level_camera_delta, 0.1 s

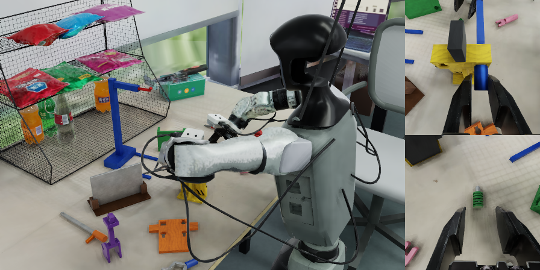R 25 682 1105, -62 67 -39, -54 -1 84, 39. L -15 614 908, 26 72 65, 93 -2 -36, 17. Camera 710, 0 49 87, 100 0 0

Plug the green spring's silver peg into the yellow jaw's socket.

R500500500500500500501 L499500500500500501483
